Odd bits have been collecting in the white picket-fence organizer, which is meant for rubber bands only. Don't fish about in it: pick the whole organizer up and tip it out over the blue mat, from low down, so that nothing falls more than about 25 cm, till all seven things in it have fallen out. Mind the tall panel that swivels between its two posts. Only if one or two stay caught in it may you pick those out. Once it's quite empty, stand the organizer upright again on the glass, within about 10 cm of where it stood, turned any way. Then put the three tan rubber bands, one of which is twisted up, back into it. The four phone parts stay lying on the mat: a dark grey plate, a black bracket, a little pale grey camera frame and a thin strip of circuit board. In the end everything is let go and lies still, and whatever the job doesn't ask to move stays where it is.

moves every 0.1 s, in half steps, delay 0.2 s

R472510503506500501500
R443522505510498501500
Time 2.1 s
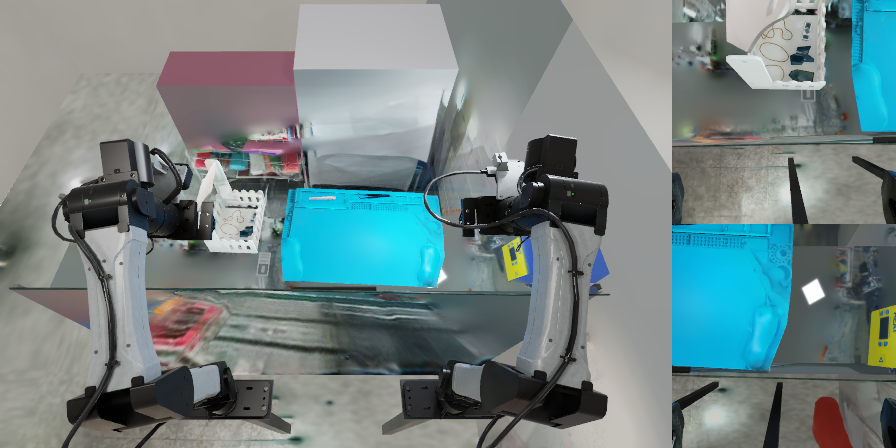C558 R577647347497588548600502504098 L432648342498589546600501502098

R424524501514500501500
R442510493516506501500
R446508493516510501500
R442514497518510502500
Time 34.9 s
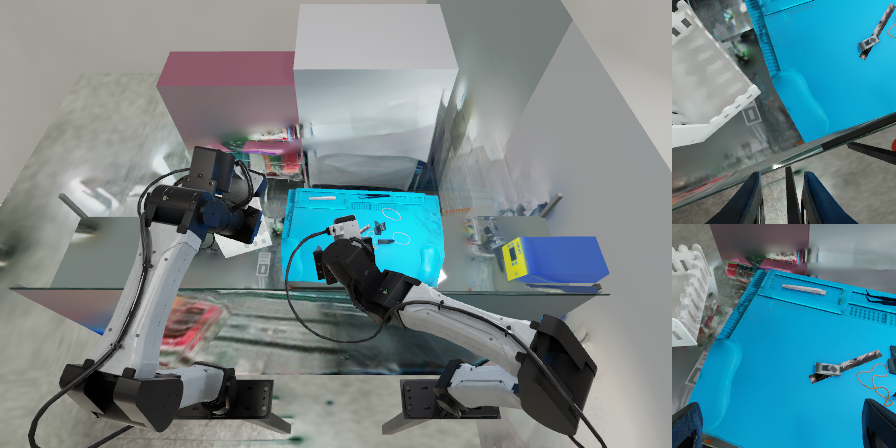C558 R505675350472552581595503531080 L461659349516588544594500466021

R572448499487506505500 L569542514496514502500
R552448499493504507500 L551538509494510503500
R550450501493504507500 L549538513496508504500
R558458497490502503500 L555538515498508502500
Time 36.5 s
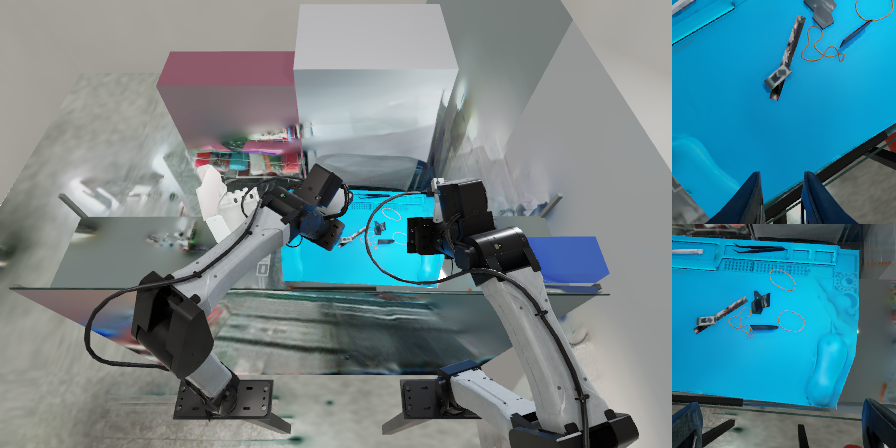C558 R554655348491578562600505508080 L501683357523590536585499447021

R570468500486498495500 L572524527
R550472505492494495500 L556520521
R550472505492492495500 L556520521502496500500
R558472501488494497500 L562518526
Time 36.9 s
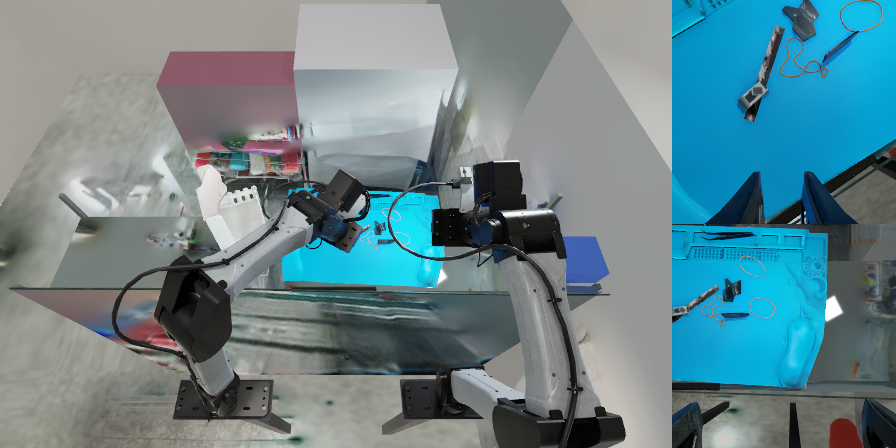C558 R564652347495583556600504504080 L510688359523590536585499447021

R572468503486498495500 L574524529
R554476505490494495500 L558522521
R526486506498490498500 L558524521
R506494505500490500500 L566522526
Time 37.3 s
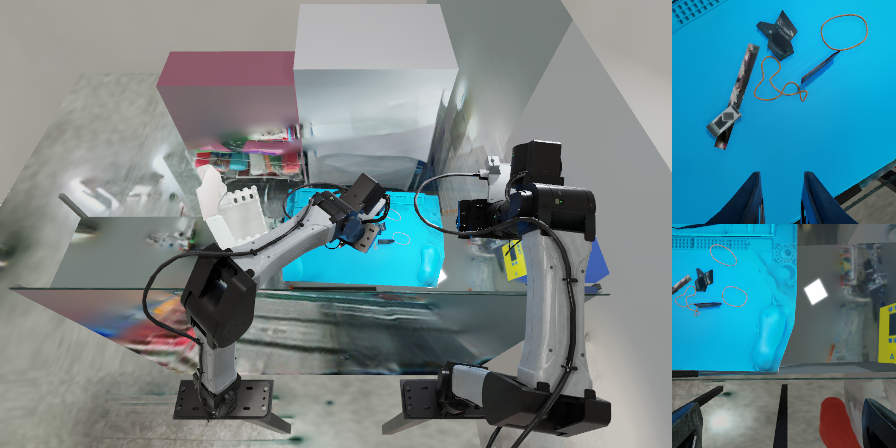C558 R575648347498588548600502500080 L520693361523591535585499447021

R498498504500492500500 L580528527504498498500
R498498504 L558524519
R498500504 L556524519
L564522524
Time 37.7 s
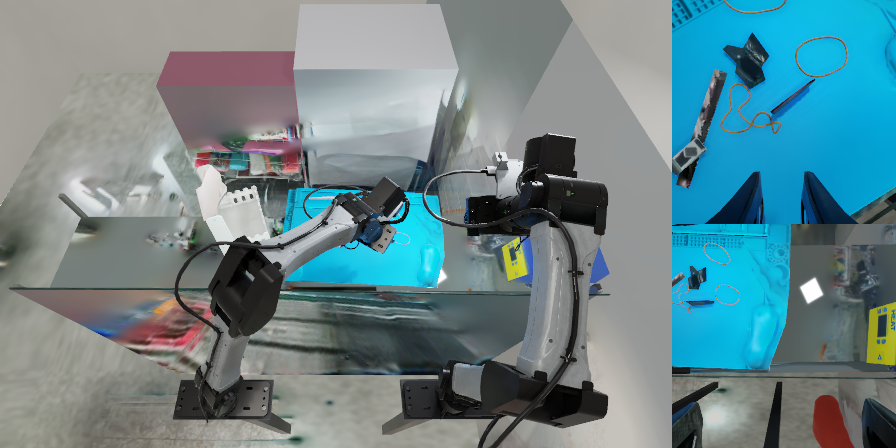C558 R577646347498588548600501503080 L530698364523591535585499447021

L572528525
L555530515
L543528512
L539518516
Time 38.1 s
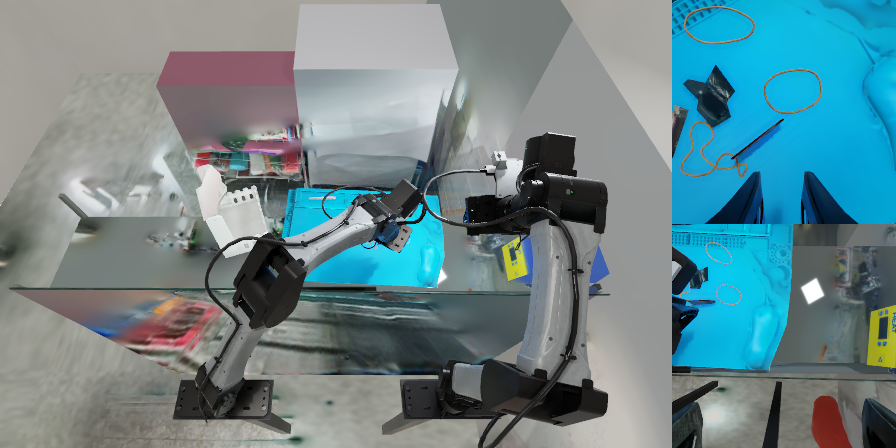C558 R577646347497588547600501505080 L541704367524590535585499447021

L539516516
L533518509
L528518507
L523514508
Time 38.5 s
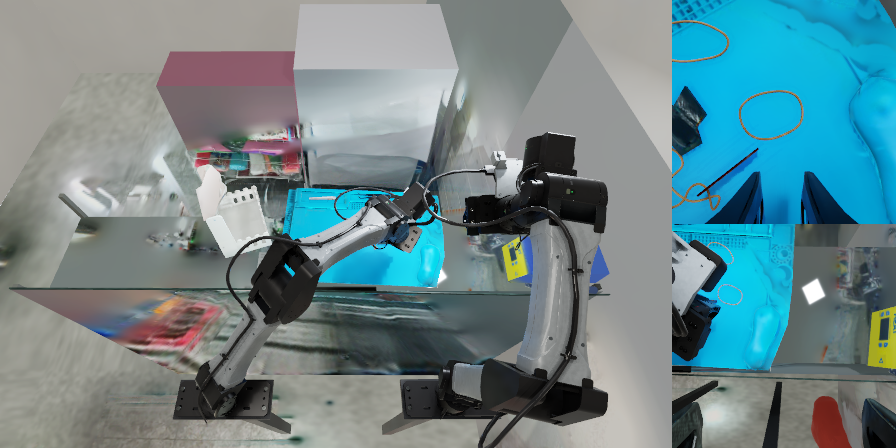C558 R577646347496588547600501505080 L546706369524590536585499447021

L521512508
L519510508
L520512506500500502500
L520512506
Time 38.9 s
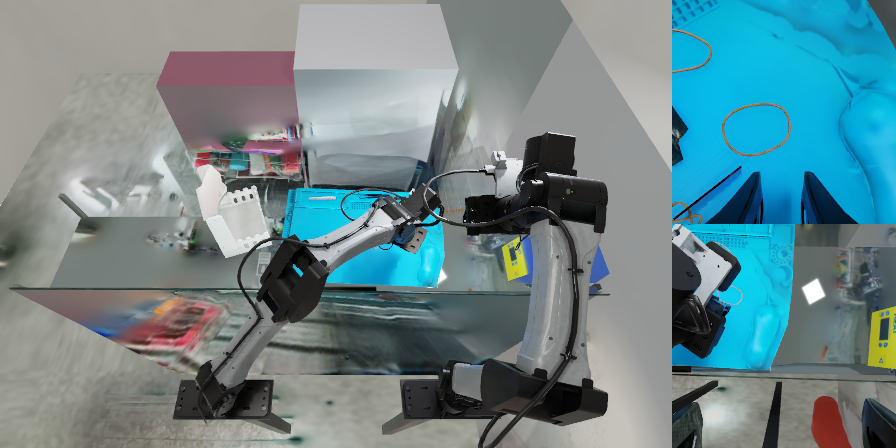C558 R577646347496588547600501505080 L550708370524590536585499447021

L516512503
L510510501
L508506499
L508504499
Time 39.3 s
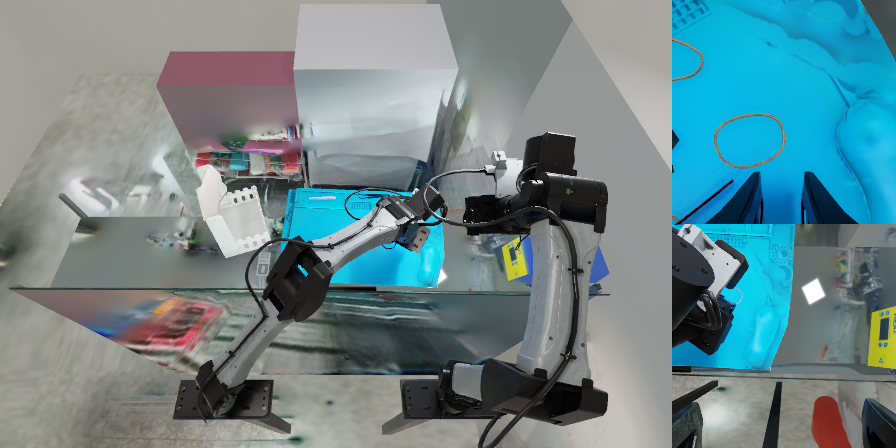C558 R577646347496588547600501505080 L551709370523591535585499447021

L508504501
L506506501
L504506498
L502506500
hold
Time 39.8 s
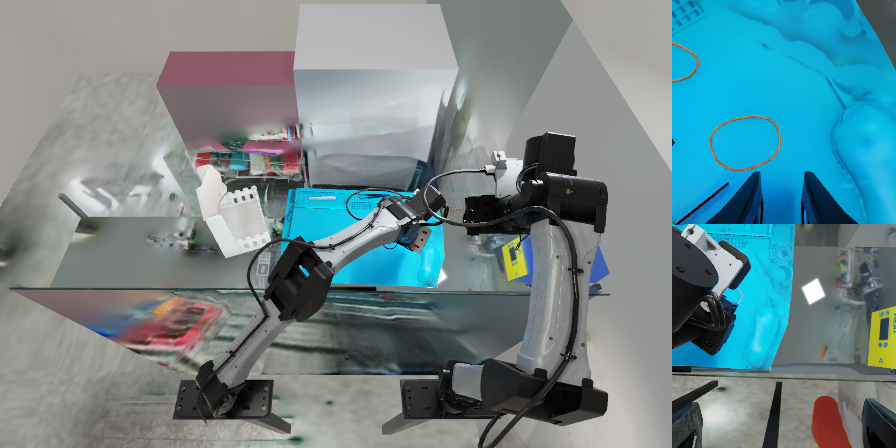C558 R577646347496588547600501505080 L552709370524591535585499447021

hold
hold
hold
hold
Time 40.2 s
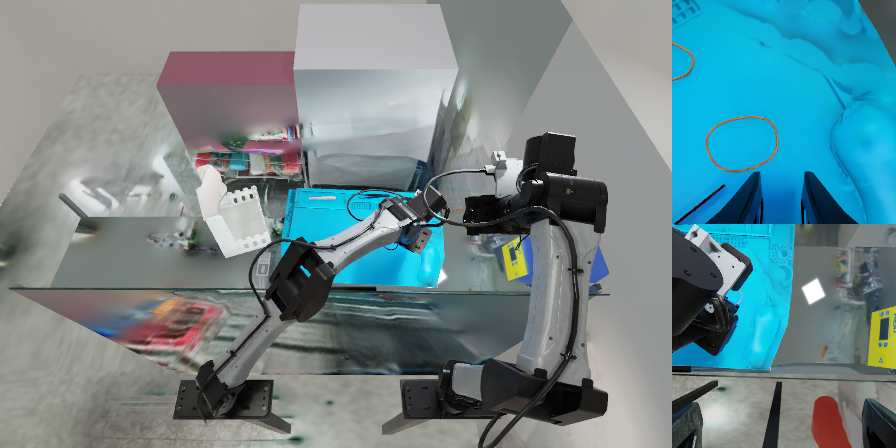C558 R577646347497588547600501505080 L552710370523591536585499447021

hold
L503512516502500496500
L507524531505500494500
L509532537505502494500
L500530526
L494524520
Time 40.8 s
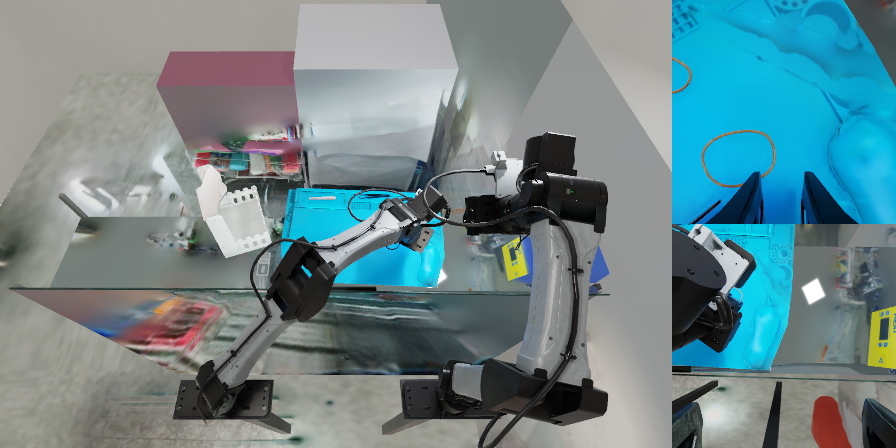C558 R577646347497588547600501505080 L554711372525589537585498447021

L495516516500502500500
L493520509
L489526507498502504500
L489526505
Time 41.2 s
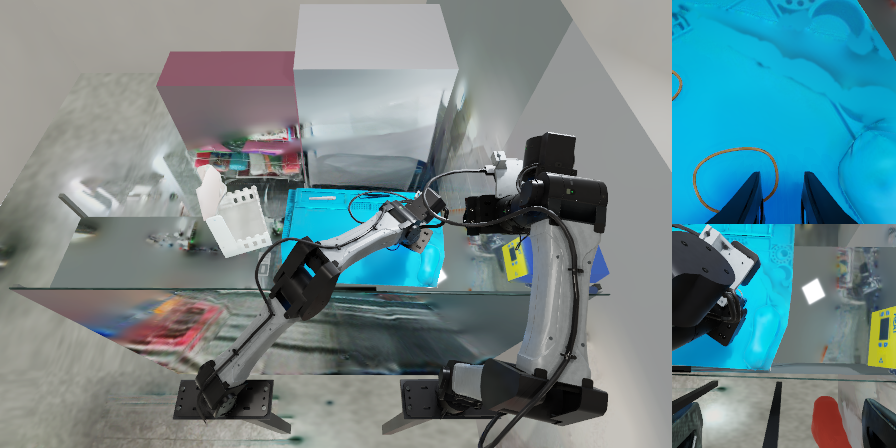C558 R577646347497588547600501505080 L555716374525589538585499447021

L489524507498502504500
L487526505496502504500
L487530505495502506500
L487522505
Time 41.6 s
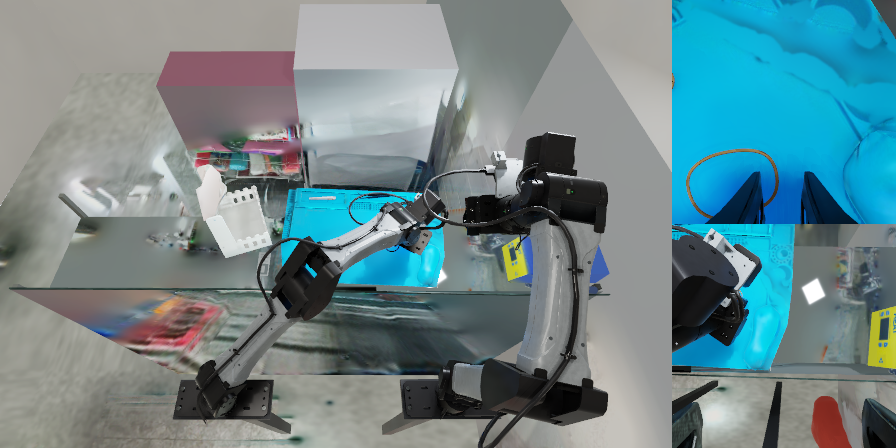C558 R577646347497588547600501505080 L555717374524590537585499447021

L489512507
L491506507
L491506507
L491506507
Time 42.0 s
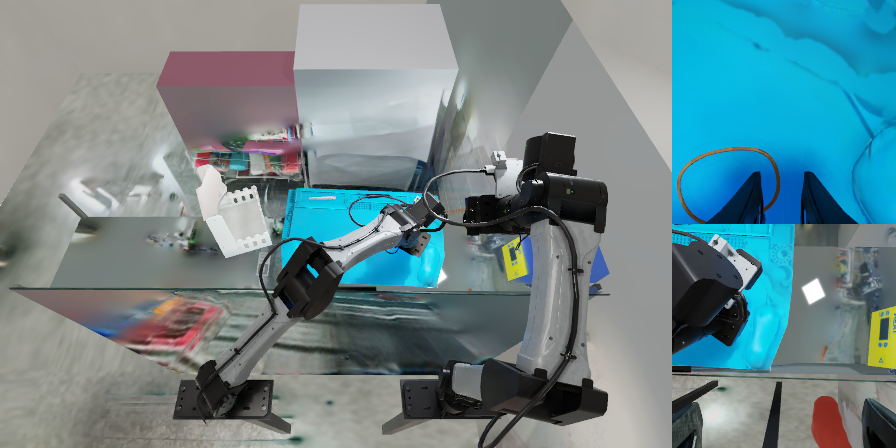C558 R577646347497588547600501505080 L554720373523590536585500447021

L491508507
L491506507
L491506507
L493506505
L493506505
L494506503
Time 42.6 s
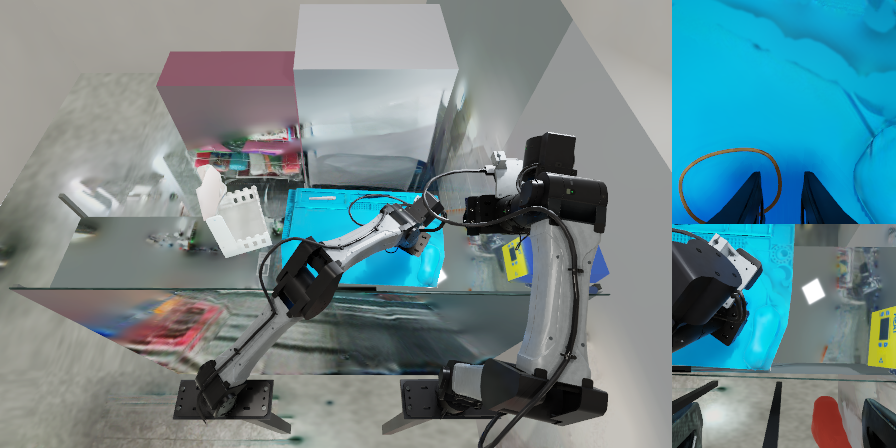C558 R577646347497588547600501505080 L554720374523591536584500446021

L496506504
L496506504
L496506502
L496506502
L496506502
L496506502
L496506502
L496506502
L496506502
L496506502
L496506502500498502479
L496506502500498502479
